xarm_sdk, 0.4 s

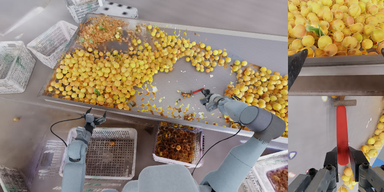R 662 -422 446, 79 12 -60, 50 44 75, 17. L 539 323 522, 92 -27 -29, -29 -96 -2, 101. Camera 54 55 1492, 50 -3 -87, -9 -100 -1
right.set_servo_cartesian([661.7, -422.3, 445.8, 128.7, 16.6, 111.7])
right.set_gripper_position(143)
left.set_servo_cartesian([538.5, 322.8, 522.4, -175.6, -73.1, -21.1])
left.set_gripper_position(850)

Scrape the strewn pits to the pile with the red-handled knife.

right.set_servo_cartesian([637.4, -420.6, 444.1, 128.8, 16.4, 111.6])
right.set_gripper_position(0)
